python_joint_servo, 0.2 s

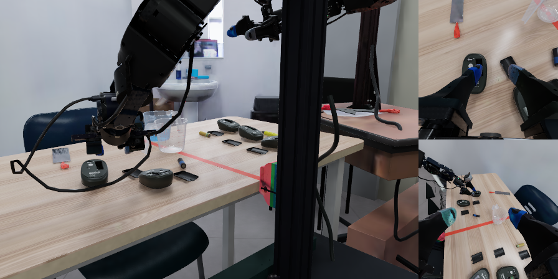R joints 23 82 -41 104 52 44 10, 275 -110 324, 32 90 -29, 95 -31 9, 91. L joints -3 -47 33 65 -39 -17 -4, 311 245 68, 73 -32 -60, -41 -91 0, 46. Camera -405 620 289, 71 -66 -24, -68 -73 0
right.servo_j([0.410, 1.427, -0.709, 1.822, 0.916, 0.775, 0.181])
right.gripper.move(0.091)
left.servo_j([-0.044, -0.815, 0.569, 1.140, -0.676, -0.299, -0.078])
left.gripper.move(0.046)

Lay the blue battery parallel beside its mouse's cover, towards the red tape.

left.servo_j([-0.020, -0.792, 0.585, 1.305, -0.681, -0.181, 0.085])
left.gripper.move(0.045)
